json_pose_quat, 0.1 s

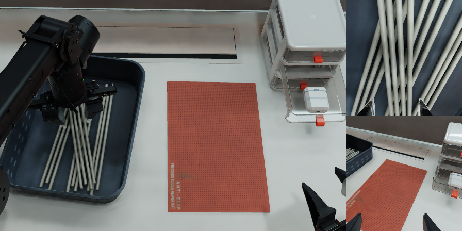R 248 -263 219, 86 40 -33, 42 -91 -2, 56. L 442 148 56, -3 1 -100, 23 -97 -2, 40. Camera 4 0 861, 49 -5 -87, -2 -100 5
{"right": {"position": [0.248, -0.263, 0.219], "rotation": [0.131, -0.798, -0.169, -0.564], "gripper": 0.056}, "left": {"position": [0.442, 0.148, 0.056], "rotation": [0.007, -0.993, -0.118, 0.012], "gripper": 0.040}}

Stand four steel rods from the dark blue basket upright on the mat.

{"right": {"rotation": [0.132, -0.798, -0.168, -0.563], "gripper": 0.057}, "left": {"position": [0.444, 0.148, 0.043], "rotation": [0.007, -0.994, -0.113, 0.011]}}
